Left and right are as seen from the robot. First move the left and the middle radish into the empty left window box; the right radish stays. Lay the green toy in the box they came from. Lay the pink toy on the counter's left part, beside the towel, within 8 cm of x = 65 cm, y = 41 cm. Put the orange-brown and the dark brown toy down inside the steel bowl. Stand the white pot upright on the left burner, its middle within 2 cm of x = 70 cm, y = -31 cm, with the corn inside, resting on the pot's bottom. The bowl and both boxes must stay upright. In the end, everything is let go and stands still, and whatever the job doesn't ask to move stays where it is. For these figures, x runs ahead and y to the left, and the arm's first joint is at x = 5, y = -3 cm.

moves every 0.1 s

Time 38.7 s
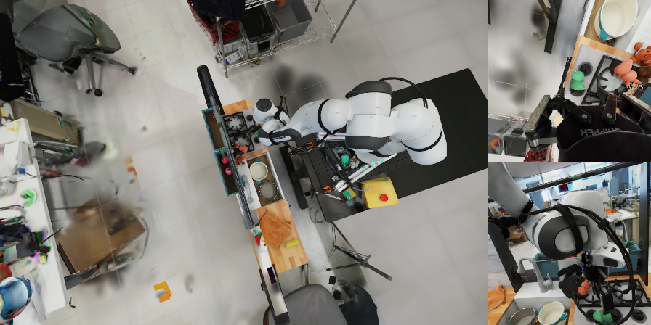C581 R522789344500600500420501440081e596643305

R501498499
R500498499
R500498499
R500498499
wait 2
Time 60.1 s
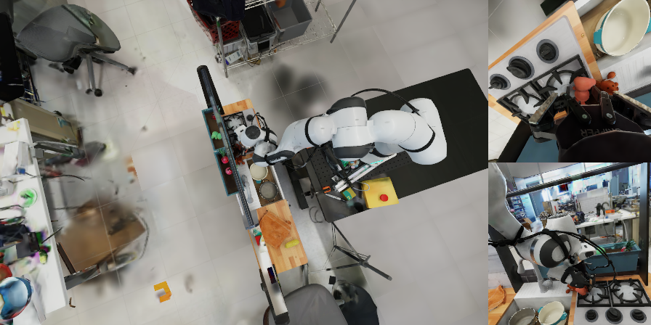C581 R498802318487599503483500401058e590660301

R491506500501498503500
R492505500501498503500
R492505500501498503500
R494505500501498502500
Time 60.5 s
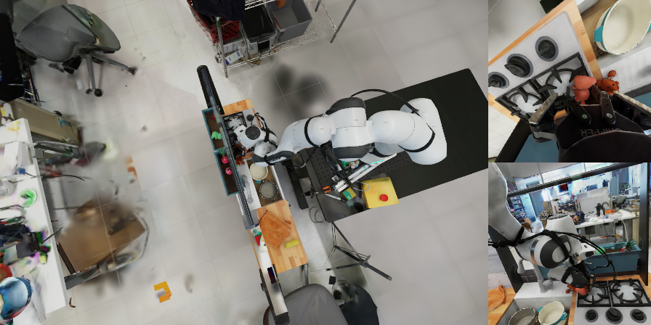C581 R496802318485599503484500401058e590661301

R496504500
R497502500
hold
hold
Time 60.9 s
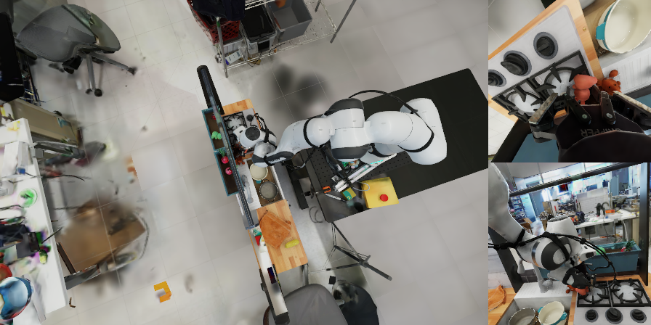C581 R495803318484599503485501401058e590662301

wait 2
R502499500
R502500500
R502500500
R502500500
R502500500
R502500500
R502500500
R502500500
R502500500
R502500500
R502500500
R502500500
R502499500500500500460
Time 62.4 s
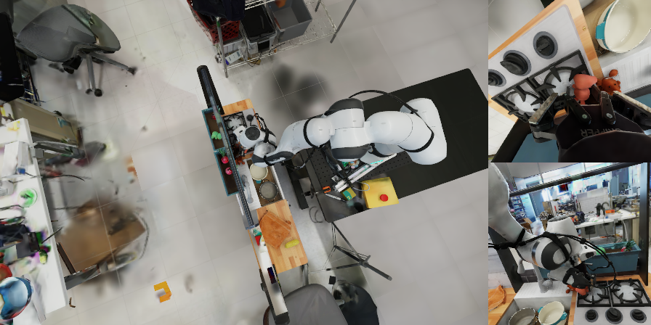C581 R495803318484599503485501401057e590662301

R502499500500500500460
R501499500500500500460
R502497500500500500460
R503498501500500500465
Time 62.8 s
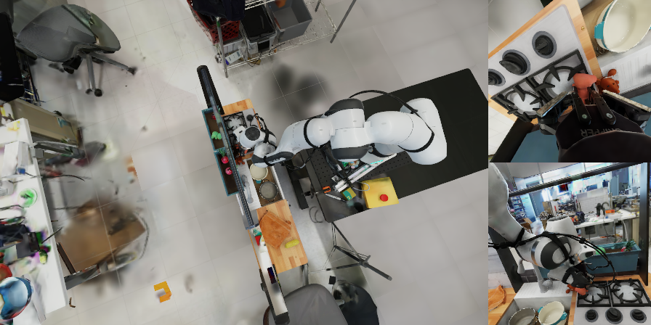C581 R495803317484599503485500401025e590662301

R504495501500500500475
R504495501500500500476
R504495501500500500476
R504495501
R503495501
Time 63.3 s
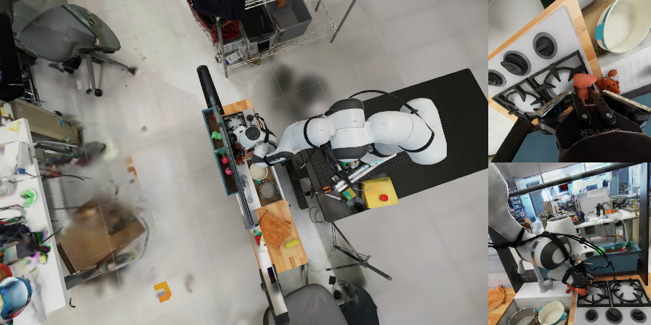C581 R496803317484599503485500401025e590662301

R502495500
R501496500
R504481500
R508466501
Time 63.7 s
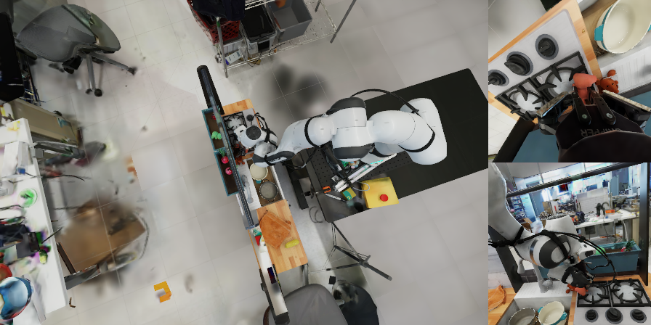C581 R496800318484599503485501401025e591659301

R518458490
R528454479
R534466467
R538479461
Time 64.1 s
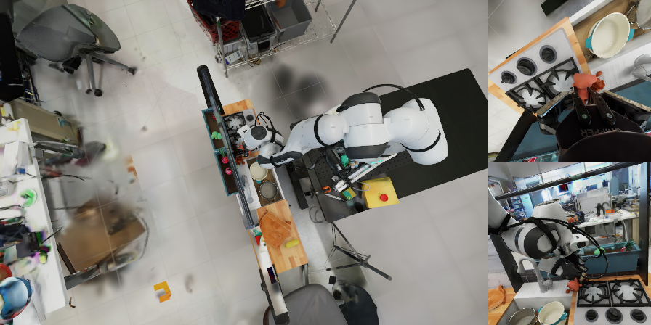C581 R502789312483599502486500401025e595647298

R538491460
R527497472
R524499474
R521498472
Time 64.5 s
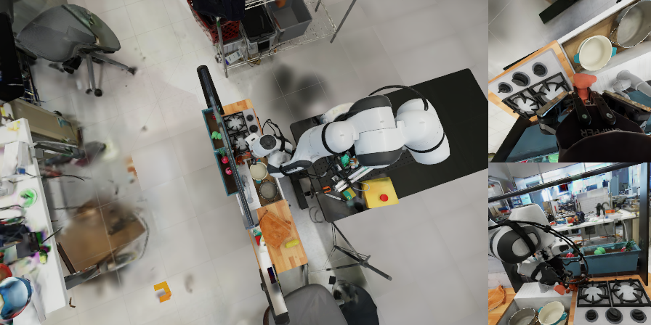C581 R512789302484599502487500401025e598641292

R522497467
R515496473
R515496470
R514496468
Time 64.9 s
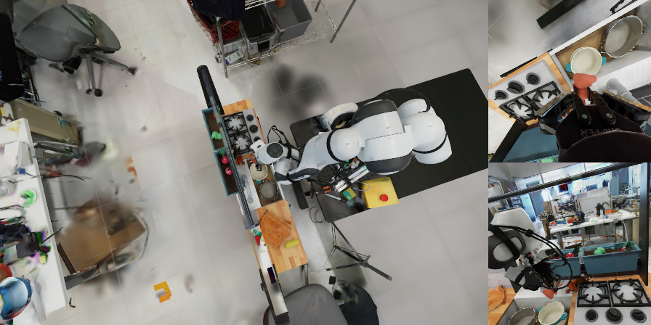C581 R520788293485599502487500401025e601638287

R516496463
R510497470
R510497467498501500490
R509497465497500499490
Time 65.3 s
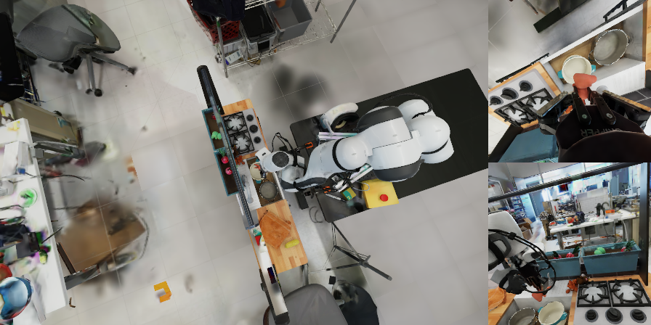C581 R526788283485599502488500401025e604636282

R510497460495499499490
R506497466496500499490
R506497462496500499490
R506498459496500499490
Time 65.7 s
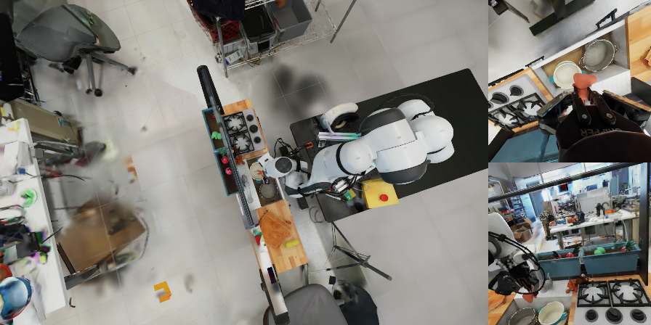C581 R530788274487599499491498400025e606634280

R508498452495500499490
R505499461495500499490
R505498460495500499490
R505498459495500499490
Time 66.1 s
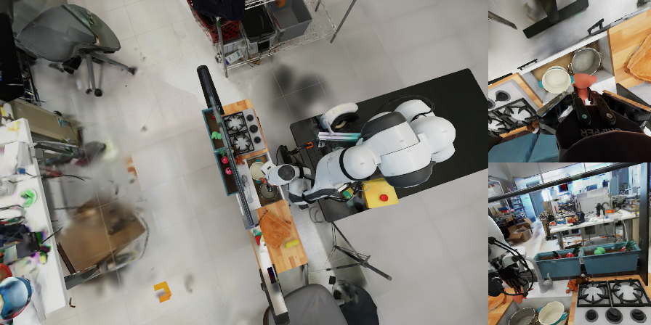C581 R534788262488599495494494400025e607634277

R507498454495500498490
R504498462496501499490
R505498459496501498490
R506498456496501498490
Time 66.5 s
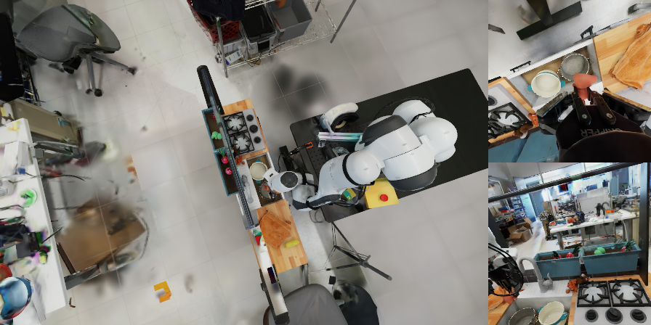C581 R537788253489599492496491400025e608633275

R507499451495500498490
R504499460496501498490
R503499458496501498490
R503499456495500497490
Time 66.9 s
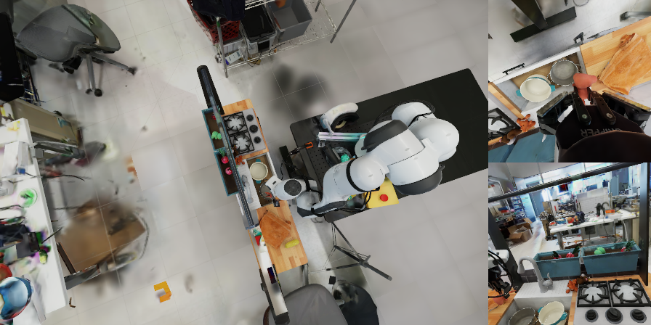C581 R542788243491599489499489401024e610633272

R504499449494500497490
R500499457495501497490
R500500456495501497490
R501501453495500497490
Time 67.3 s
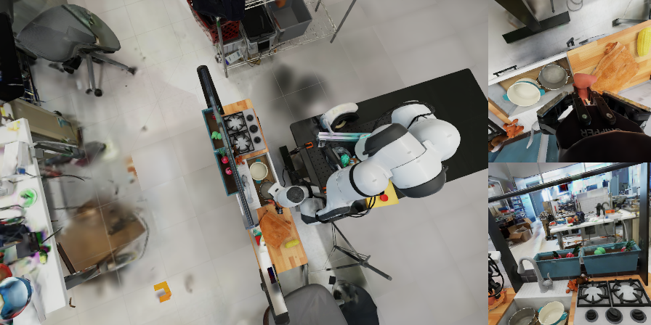C581 R546787232492599485501485401024e611633270

R503502447495500497490
R500503456496501497490
R499505454496501497490
R499507451496501497490
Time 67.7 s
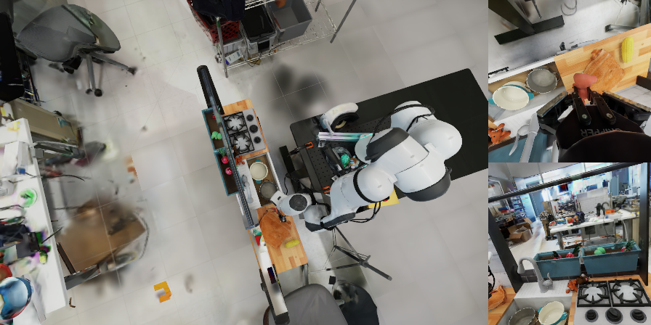C581 R550786220494598482504482402024e613633267

R499508445495501497490
R497509454496502497490
R496510453497502497490
R496511451498503498490
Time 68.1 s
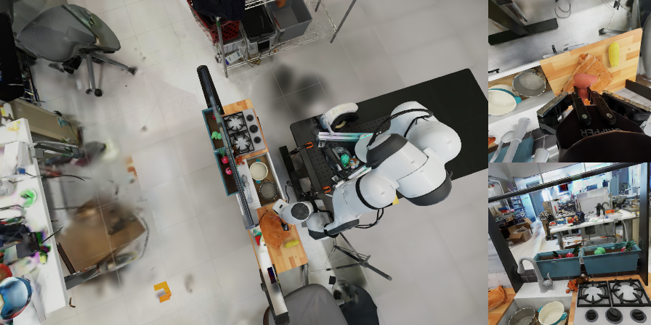C581 R553786210496598479506480402024e614635264

R497511445498503498490
R495510454499503499490
R494511454500503499490
R493511453500503499490
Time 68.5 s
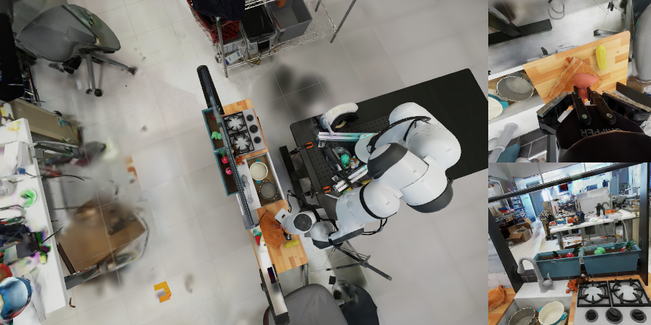C581 R556786197496597478506478403024e617638258

R493512448500503499490
R492511457500503499490
R492512455
R492513453
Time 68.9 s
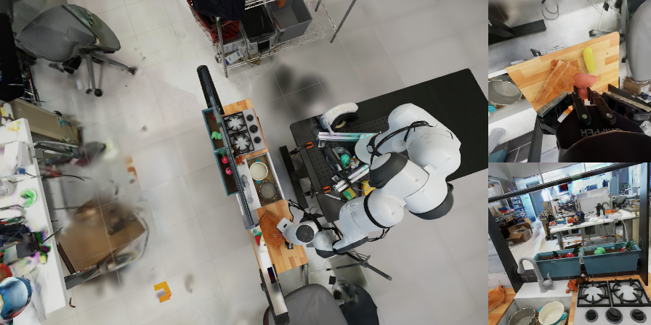C581 R558786185497597477505477403024e620642252

R493513448
R492513457
R493514455
R493515454
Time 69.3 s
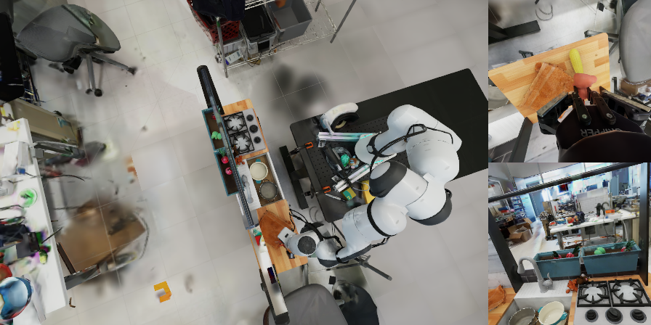C581 R560787175497597477504477403024e622645248

R493515449
R494522447
R494528449
R491527462
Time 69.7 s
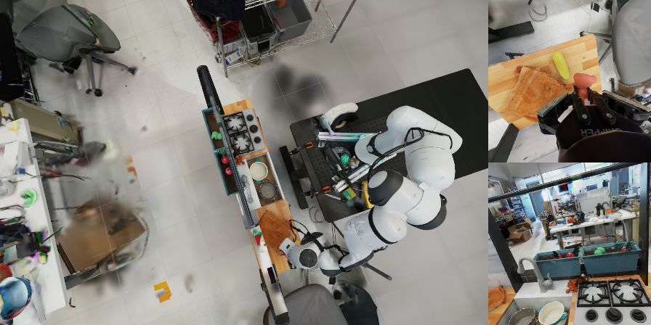C581 R562789161498597477504477403024e625653242

R489533471
R488535478
R488535481
R489529484
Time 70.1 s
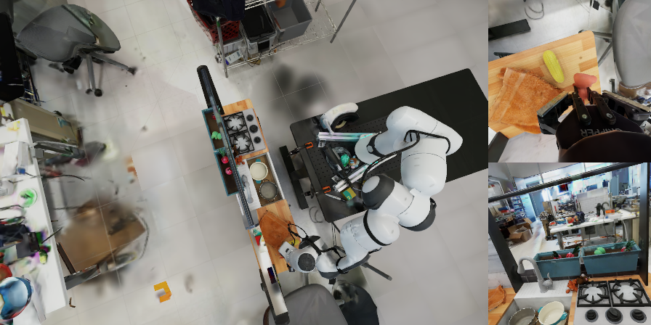C581 R562796156497597477504477403024e625662240

R490526486
R491524488
R491522489
R491521491
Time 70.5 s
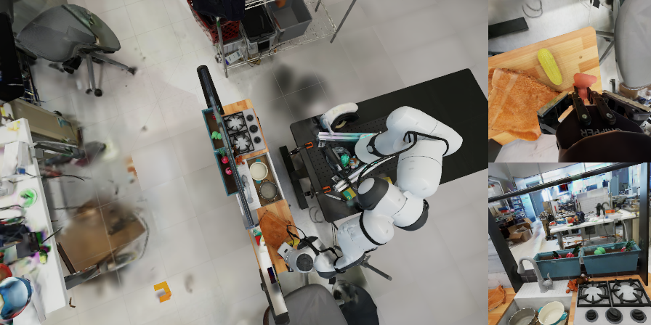C581 R561800154497597476504477403024e625667239

R492520492
R492520493
R493520493
R493519493
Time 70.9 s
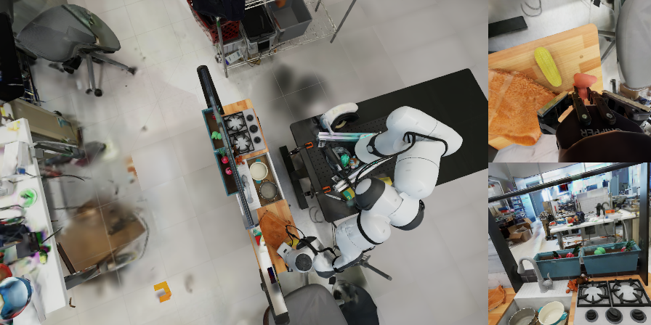C581 R561803153497597476504477403024e625671238

R493516494
R493513495
R494511495
R494509496
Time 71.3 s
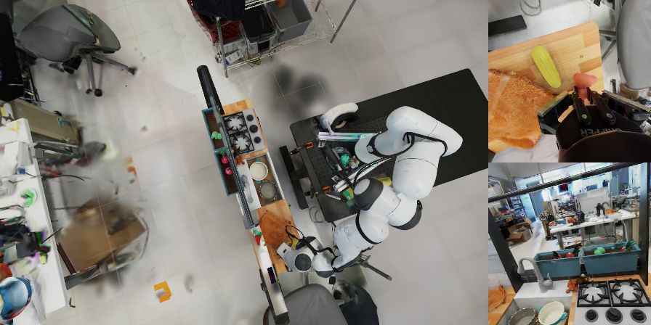C581 R561805153497597476504476403024e624673238

R494509496
R494509497
R493507495
R493502492
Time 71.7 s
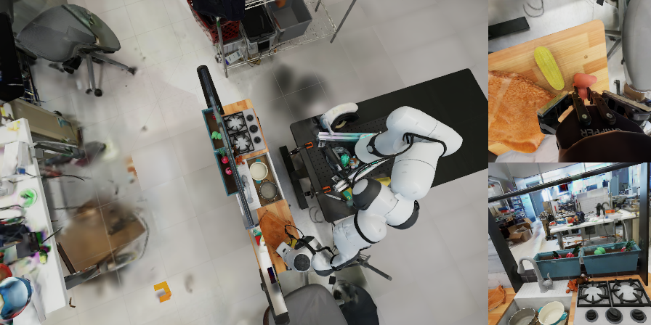C581 R561808154498598479503479402023e624676238

R493497490
R495493491
R497493494
R499495498
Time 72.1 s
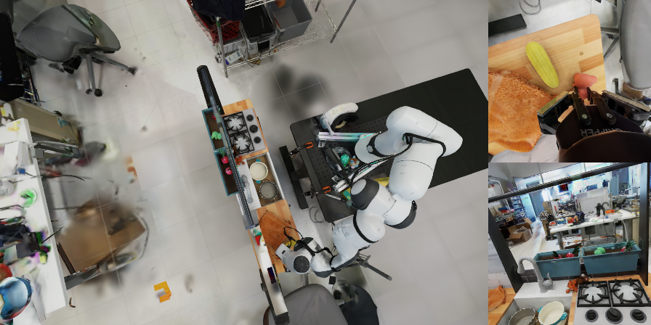C581 R559807151497597478503478402023e624678238

R501498501
R501500503
R502500503
R502500503
R502500503
R502500503
R502500503
R501499502
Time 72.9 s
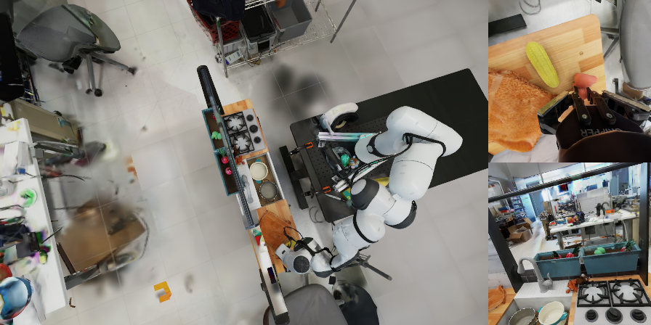C581 R559807152497598478503478402023e624678238

R501499501
R500498501
R500498500
R500497500
R500497500
R500497500500500500538
R500498500500500500538
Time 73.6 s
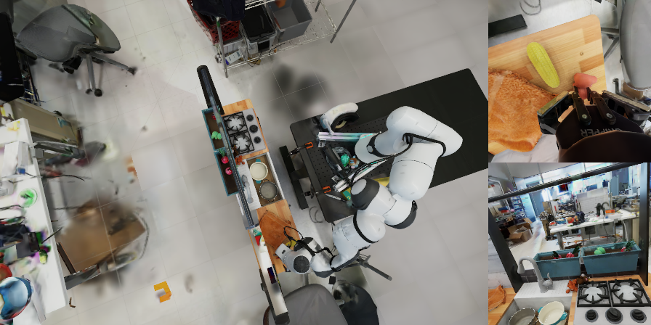C581 R559807152497598478502478402028e624677238

R500499500500500500537
R500500500500500500528
R500500500500500500519
R500501500500500500509
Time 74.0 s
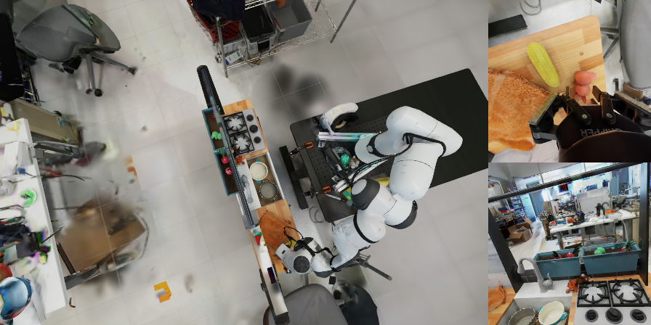C581 R559807152497598478502478402060e624677238

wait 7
R501486502
R502473505
R505457512
R509446518
